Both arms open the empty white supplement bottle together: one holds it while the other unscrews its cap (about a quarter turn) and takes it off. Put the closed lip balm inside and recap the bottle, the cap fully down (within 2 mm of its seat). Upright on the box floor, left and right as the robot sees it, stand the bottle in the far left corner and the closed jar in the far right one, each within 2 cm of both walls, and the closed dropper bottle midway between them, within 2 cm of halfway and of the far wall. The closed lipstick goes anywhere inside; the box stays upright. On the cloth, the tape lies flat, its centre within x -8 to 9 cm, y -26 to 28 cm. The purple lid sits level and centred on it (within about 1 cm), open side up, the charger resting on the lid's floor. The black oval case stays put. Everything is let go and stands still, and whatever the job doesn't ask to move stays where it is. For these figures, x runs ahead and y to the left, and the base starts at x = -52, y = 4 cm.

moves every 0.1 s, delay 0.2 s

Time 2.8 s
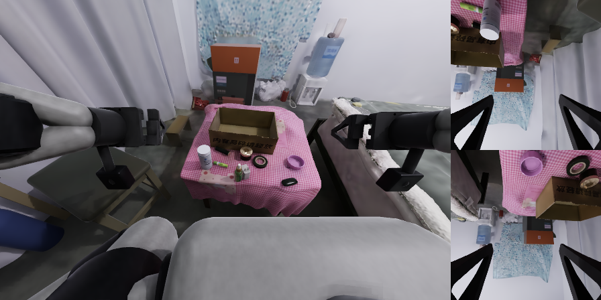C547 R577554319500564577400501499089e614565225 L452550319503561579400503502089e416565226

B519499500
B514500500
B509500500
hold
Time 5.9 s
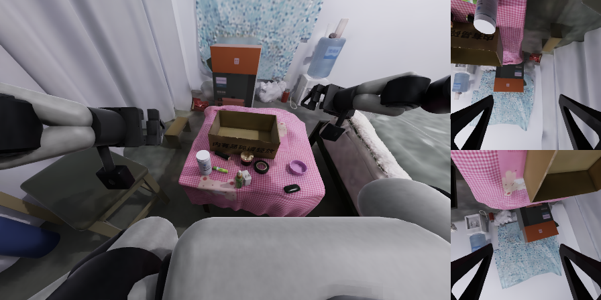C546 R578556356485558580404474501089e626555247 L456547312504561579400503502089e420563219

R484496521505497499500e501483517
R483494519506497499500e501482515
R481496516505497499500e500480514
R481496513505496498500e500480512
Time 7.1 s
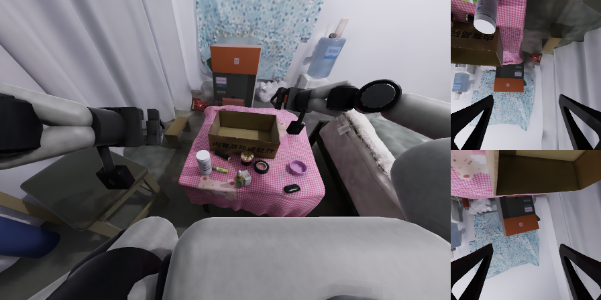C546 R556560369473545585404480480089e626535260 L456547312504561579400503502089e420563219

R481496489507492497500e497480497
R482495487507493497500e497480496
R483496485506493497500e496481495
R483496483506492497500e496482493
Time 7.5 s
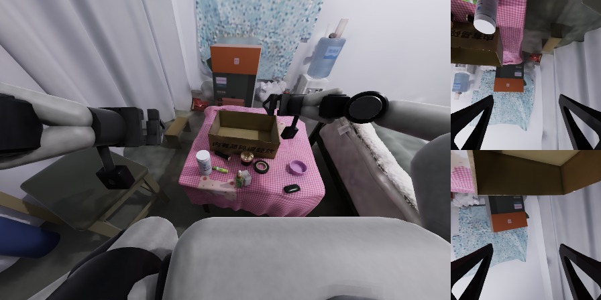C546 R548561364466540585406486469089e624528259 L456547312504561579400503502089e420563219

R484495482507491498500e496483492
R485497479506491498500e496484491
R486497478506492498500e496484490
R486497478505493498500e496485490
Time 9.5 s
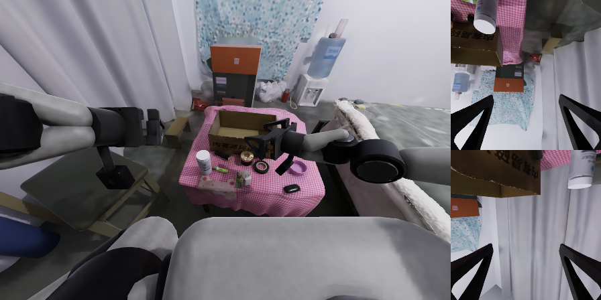C546 R527564328435527571426499433089e619511246 L456547312504561579400503502089e420563219

R500498500
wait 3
Le500500501
L499499502e499500502
L498498503500500498500e499500503
L498496505500500497500e498501505
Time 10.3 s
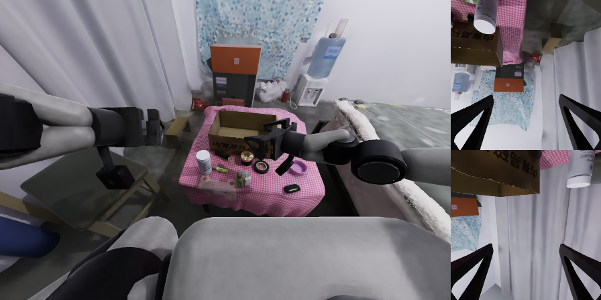C546 R526563328435526571426500433089e619511245 L456548312504561579400503502089e420563219

L496495508501500496500e498501507
L495493509501500495500e497501509
L495492511501500494500e497502510
L495491512501500493500e496501512
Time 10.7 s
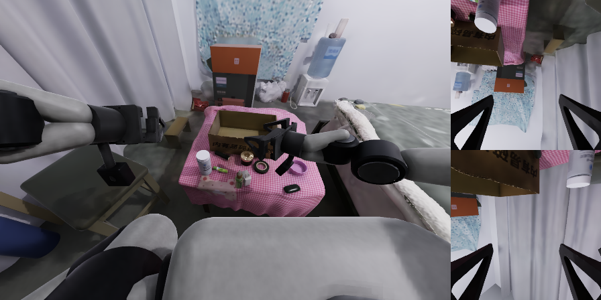C546 R526563328435526571426500432089e619511245 L456548315507562578400508503089e419563222

L494490514501501493500e496501514
L494489515501501492500e496501516
L495488516501501492500e496501517
L496488517501501491500e496500518
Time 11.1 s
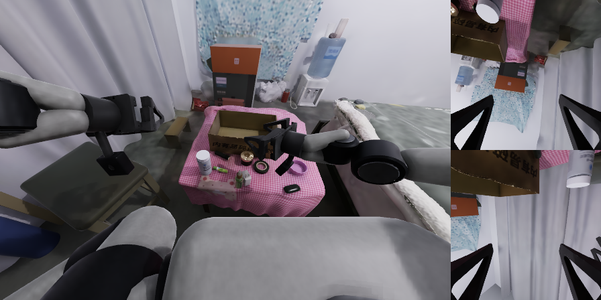C546 R526563328435526571426500432089e619511245 L454545320515561578402518504089e418564227

L496487519501501491500e496499519
L498487520501502491500e496499521
L500487521500503490500e496497522
L501486521500503490500e496496523
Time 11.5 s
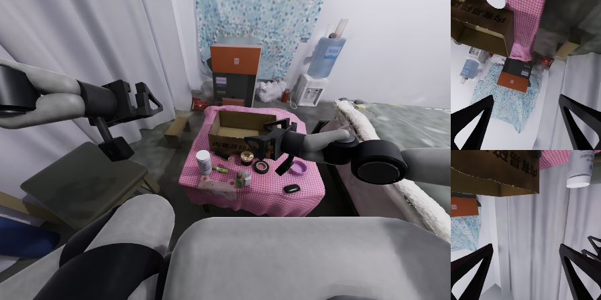C546 R526563328435526571426500432089e619511245 L453543327524560576405530507089e416564234

L503486522500504491500e496495524
L506486522499505491500e497493525
L508487522498505491500e497492525
L511487522498505492500e498490525
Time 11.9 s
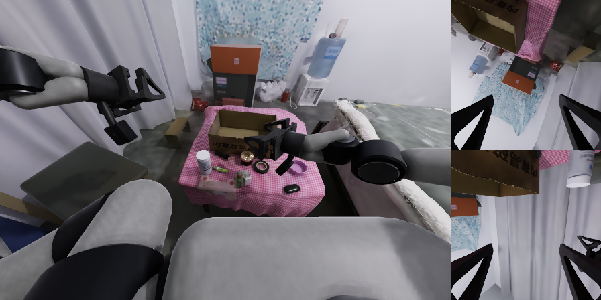C546 R526563328435526571426500432089e619511245 L455540336537558572411543511089e415562243

L515487522498505492500e499489525
L517487521497506493500e500487525
L520488519497506494500e500485526
L522489518496507495500e501484525
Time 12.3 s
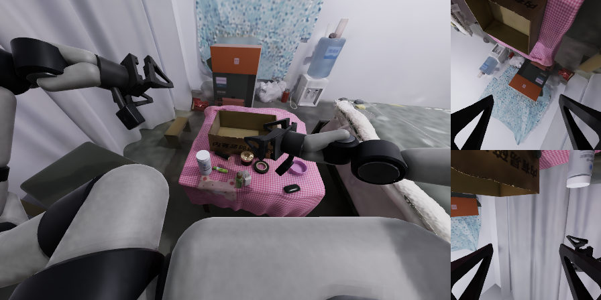C546 R526563328435526571426500432089e619511245 L461538344550558565417554515089e414558253

L526491516496507496500e502482524
L527492514495507497500e503480523
L530493511495507498500e504478522
L530496510494507500500e505477521
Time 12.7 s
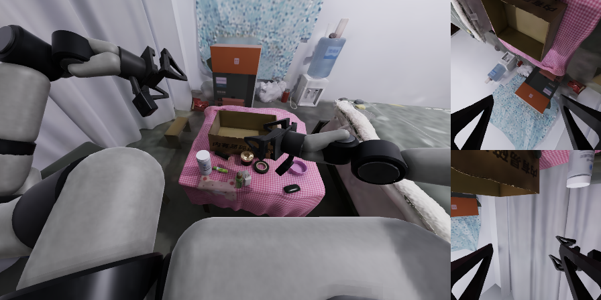C546 R526563328435526571426500432089e619511245 L472537350560560554423561519089e415552262

L532498506494507501500e506475520
L531500504494507503500e506474517
L531502501494507504500e507474516
L530505498494506505500e508474514
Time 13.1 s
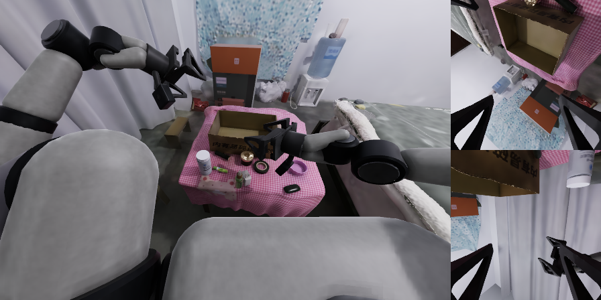C546 R526563328435526571426500432089e619511245 L485540352564566540424562520089e417543270

L528507496495506506500e508473511
L524511494494505507500e508472509
L521514492494505509500e509472507
L518515491495504510500e509473506
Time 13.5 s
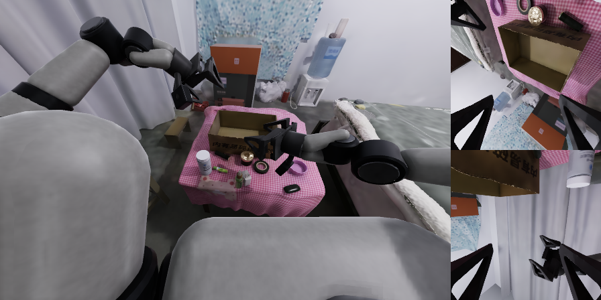C546 R526563328435526571426500432089e619511245 L496546350561575526421558520089e420533275

L514516489495504510500e509473504
L510518488495503510500e509474501
L505520488496502511500e509474500
L501520488496501512500e509475498
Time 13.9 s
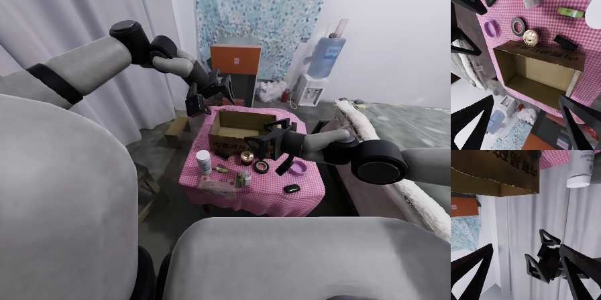C546 R526563328435526571426500432089e619511245 L502556344551585514415548520089e424524276

L496520489497501512500e509476497
L492519490497501512500e509478496
L489519489497500512500e509479495
L486518489498500512500e508480494
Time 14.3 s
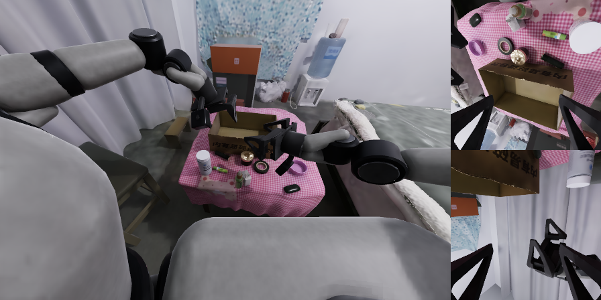C546 R526563328435526571426500432089e619511245 L501566338537593507408535519089e427515276

L483517491499499512500e507481493
L482514493499498511500e507483493
L481513493499498510500e507484493
L480511493499499510500e506486493
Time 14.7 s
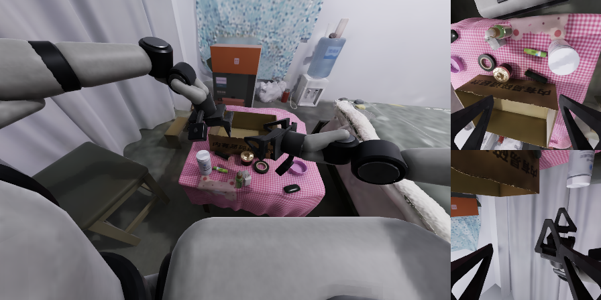C546 R526563328435526571426500432089e619511245 L495575332521598502404521517089e430508273

L480509494499499509500e506488494
L482508495500499508500e505489494
L482507496500498508500e504490494
L485505497500498506500e504492495
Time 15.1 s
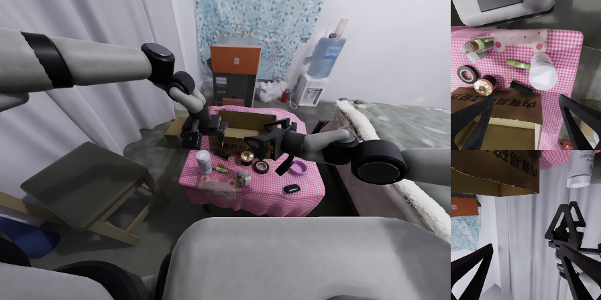C546 R526563328435526571426500432089e619511245 L488580328509600500402509516089e432504271

L488502499501499505500e503493496
L490501500501499504500e502495497
L494500501e501497498
L497500502e501498499
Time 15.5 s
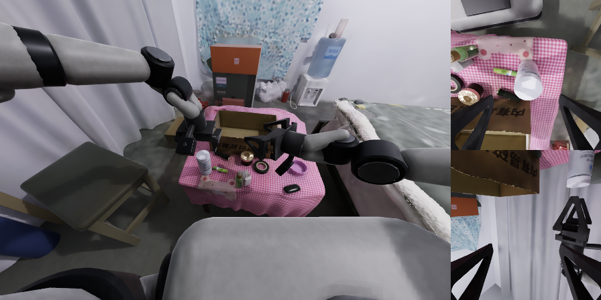C546 R526563328435526571426500432089e619511245 L483582327502600499401502515089e433501270

L498500502
L498500502
L498499502
L498499502
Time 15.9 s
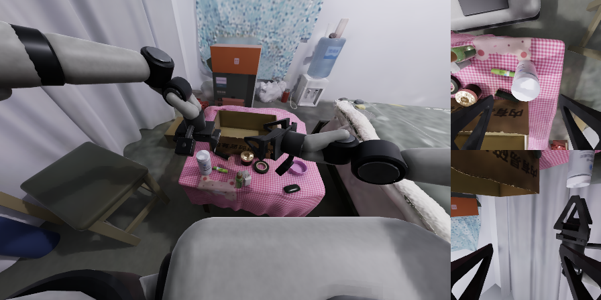C546 R526563328435526571426500432089e619511245 L483582327502600499401502514089e434501269

hold
hold
hold
R498499502 L501508501500500500478
R497499504 L502515502500500500478
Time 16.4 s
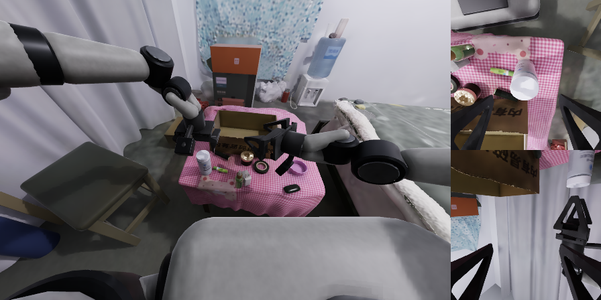C546 R526563328435526571426500432089e619511246 L482582327502600500401502514089e434501270

R497499503 L503522500499500500489
R498498503 L502527498
R500499502e495493502 L502521497
R500500502e494491502 L503514496
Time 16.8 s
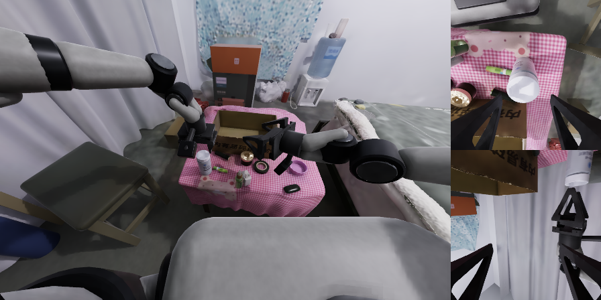C546 R525563327434526570427500431089e619511246 L482588329501600501401500513066e434503271

R499497502 L503506497499501499460
R498494503 L502503497499501499460
R501502501 L501502498499501500460
R501502500 L501502498499500500460
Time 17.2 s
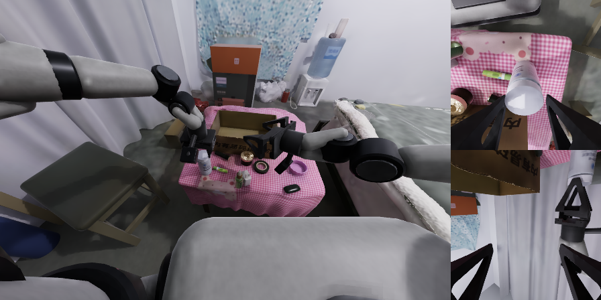C546 R526562329434526571427501432089e618509246 L483591329501600501401501513047e433505273

L501502498499500500460
L501502497499501500460
L502492498
L503482499
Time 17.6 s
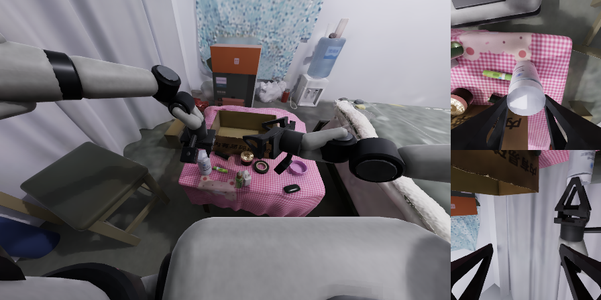C546 R525562328434526571427500432089e618509247 L483591329501600501401501513047e433505273

L511472504
L516465510502501500490
Re494491502 L519466511
Re492489503 L521468510501502500490
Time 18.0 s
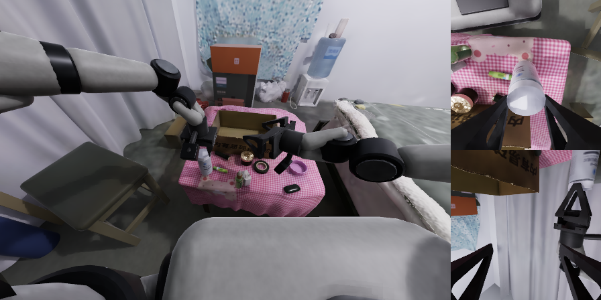C546 R525563328434526571427500432089e617509247 L486585328501600498401501514047e435502273

R498495501502498499500 L522469511
R497496500 L526467512502503500490
R500503498 L518476508502503500490
R501503499 L517477508
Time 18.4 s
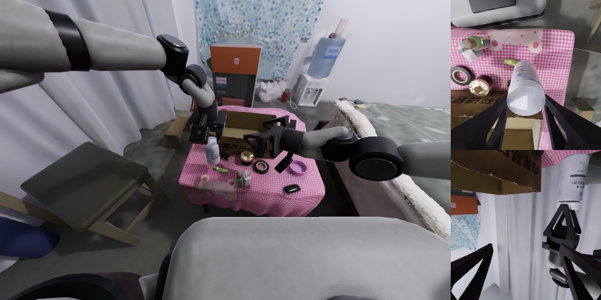C546 R526562329434526571427500432089e616507247 L494574332501600498401501516047e441499276

Re493490502 L520473509500501500490
Re493490502 L525467511501502500490
R500497502 L520475507502503499490
R500498501 L517478507
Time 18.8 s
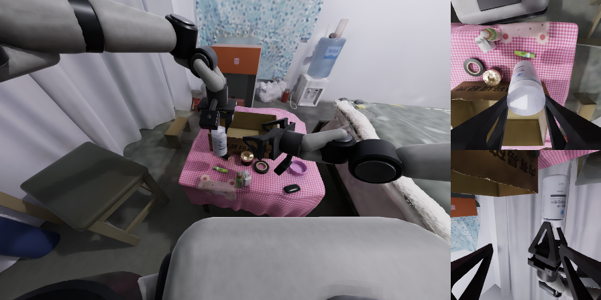C546 R525563328434527570427500432089e615506247 L501565336501600498402501518047e446496279

R502502500 L516477507
R502502500 L518474508501501500490
L518478505
L512484504501502500490
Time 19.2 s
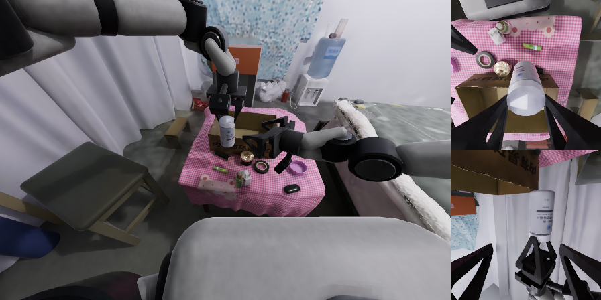C546 R525563328434526570427500431089e614505248 L507558338501600498402501519047e452495281

L509486503
Re496495502 L508486503
Re496495502 L508487503e514491498
L507488503e514490497
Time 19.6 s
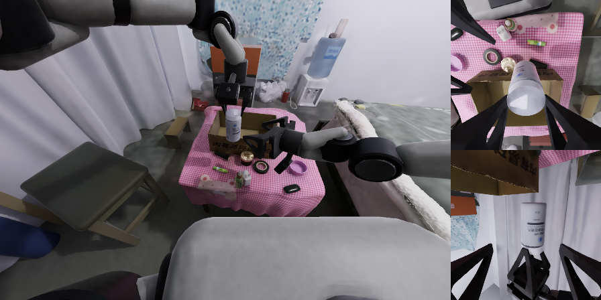C546 R525563328434526570427500432089e614504248 L511554340501600498402501521047e456493283

L507489502
L507490501
L505491501500501500490
L504491501
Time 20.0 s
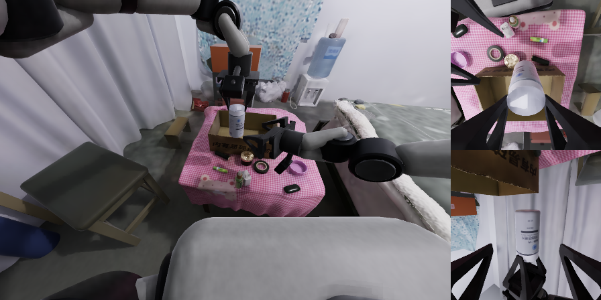C546 R525563328434526570427500432089e613503248 L513551341501600499402502521047e460491283

L503493501
L502494500e505494496
L501495500e505494496
L502495500
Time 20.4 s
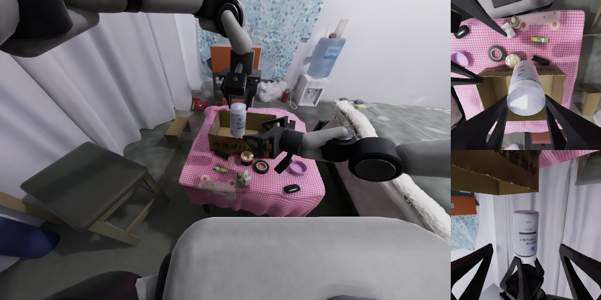C546 R525562328434526570427500431089e613503248 L514550341501600498402501522047e461491283

L502495500
L501496500
L500497500
L500498500
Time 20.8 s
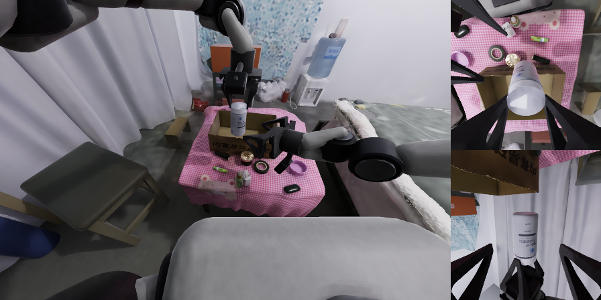C546 R525563328434526570427500431089e613503248 L514550341501600499402501522047e462490283

hold
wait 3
R494502506
R489503513500500499500
R482503522
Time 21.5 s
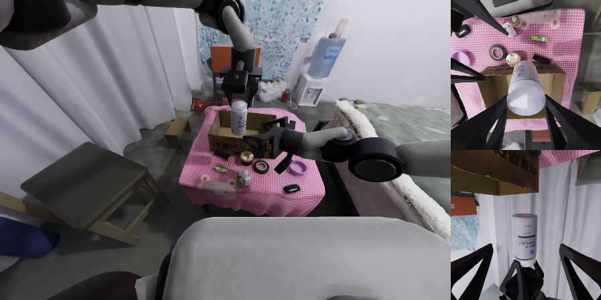C546 R525563329434526570428500431089e612503251 L515549341501600499402501522047e463490282

R477503527500501498500
R481504520
R482503516
R484503519
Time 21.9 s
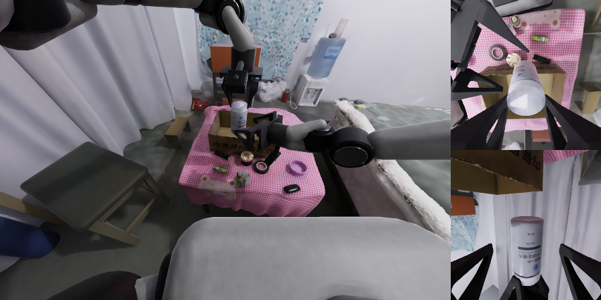C546 R517563337434526570428501431089e610505261 L515549341501600499402501522047e463490282

R486501517 Le504496497
R490503509 Le505496497
R497503505499501499460 L501498501
R499501503499501499460 L502499500
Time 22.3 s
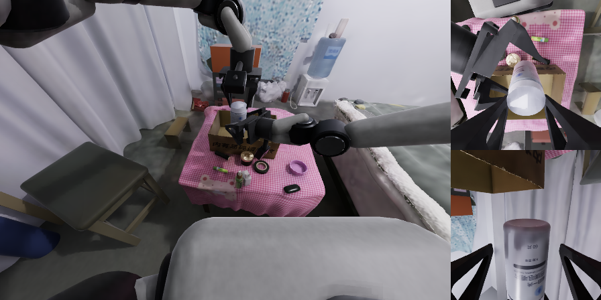C546 R512564343434527570428501431089e607506268 L514550341501600499402501521047e463490282

R501500502500501499460
R500500502500500500460
R500500501500500500460
R500499501501501500460
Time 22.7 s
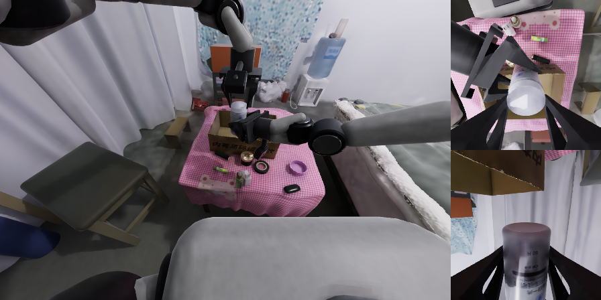C546 R512564343434528570427501431050e607506269 L514549341501600499402501522047e464489282

R501500501500501499460
L501499500500497500490
L500499499500494500490
L500499499500488500490
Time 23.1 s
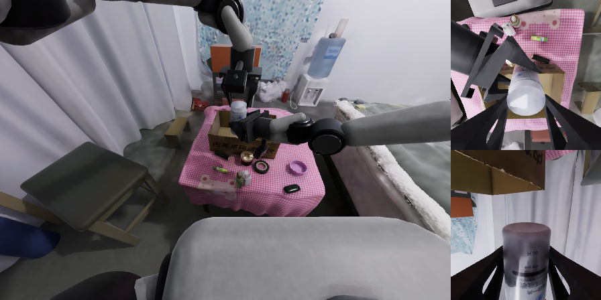C546 R512564343434528570427501432050e607506269 L514549341501600499402501521047e464489281

L501500499500484499490
L501499499500482499490
L500499499500481500490
L500498499499480500490
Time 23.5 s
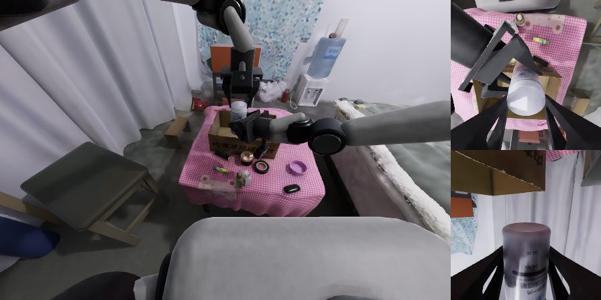C546 R512564343435528570427501432050e607506269 L514550341501600499400501501047e463486278

L500498498499480499490
L500499498500481500490
L500498498500481500490
L500498498499481500490
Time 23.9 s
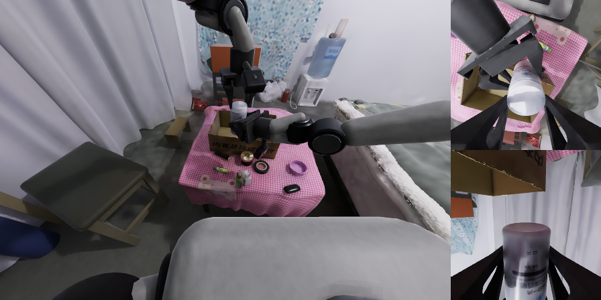C546 R512564344435528570427501432050e607506269 L514550341501600499404501473047e464483274

L500498498499481500490
L499499498499481500490
L499499498499480500490
L500499498500480500490
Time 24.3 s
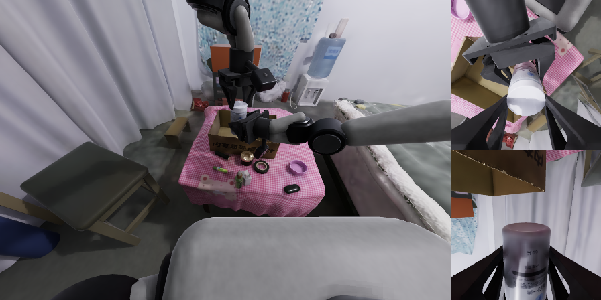C546 R512564343435528570427501432050e607506269 L514549341501600498415500448047e465481270

L499499498500481501490
L499499498500481501490
L499499498499481500490
L499499498499481500490
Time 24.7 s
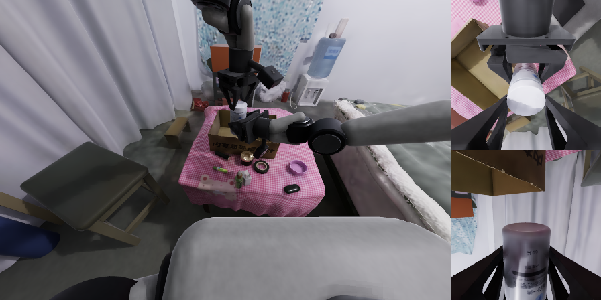C546 R512564343435528570427501432050e607506269 L513549341502600499433500426047e466479266

L499499498499480501490
L499500498499481501490
L498502498499482501490
L498503498499485500490
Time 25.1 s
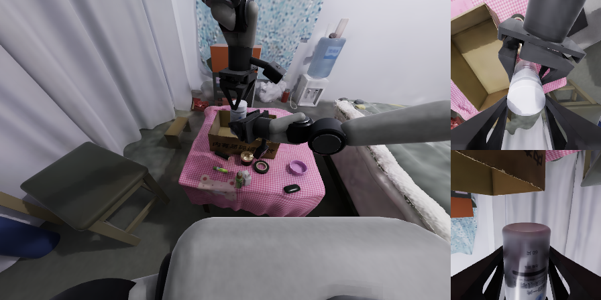C546 R512564343435528570427501432050e607506269 L513548341502600499455500410047e469477264

L499502498499488501490
L498495498499494501490
L498490498
L498490499
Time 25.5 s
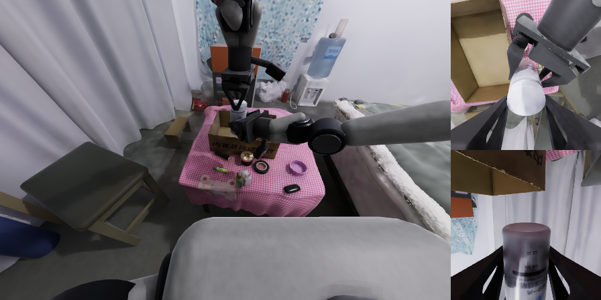C546 R512564343435528570427501432050e607506269 L513548340502600499470500405047e471476263

L498492499
L499492499
L499491499
L499491499
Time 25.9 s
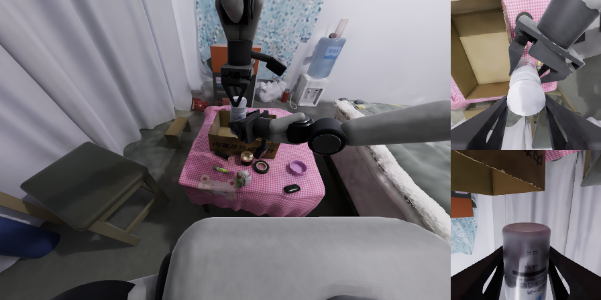C546 R511564343435528570427501432050e607506269 L513545340501600498471499404047e472476262

L499492499
L499492499
L499493499
L498495499
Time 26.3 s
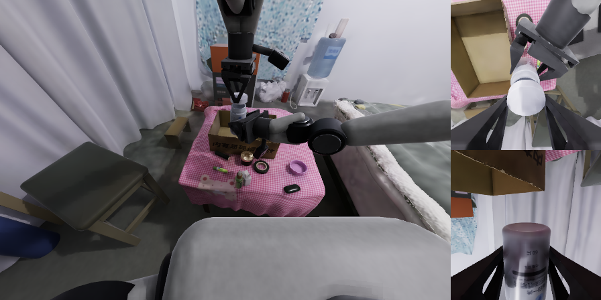C546 R511564343435528570427501432050e607506269 L513542340501600498471499404047e472475262

L498498499
L498499499
L498499499
L498499499
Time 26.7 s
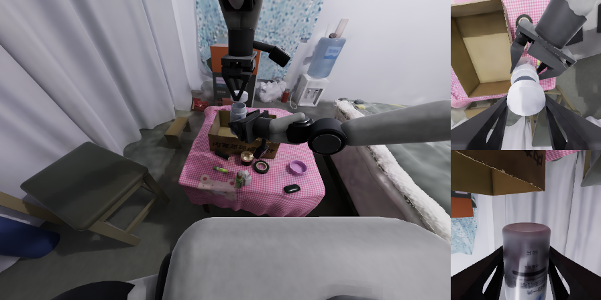C546 R512564343435528570427501432050e607506269 L513541340501600498471499404047e472475261

hold
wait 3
R506498507 L497491500
R512497514501500501490 L494483499
R520493522 L480488498
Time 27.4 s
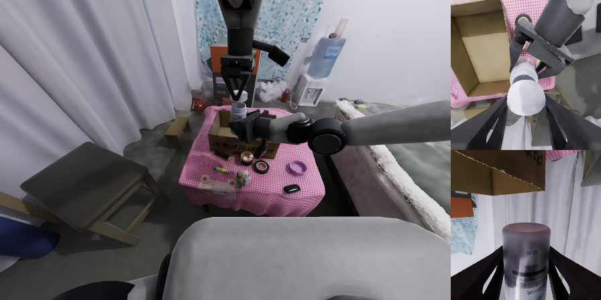C546 R512564344435528570427501432050e607506269 L512540340501600497470497405047e471475261

R522493524 L469500496
R522492524 L465507495
R521494523500499501490 L465510496
R521496522 L466510496501500501490
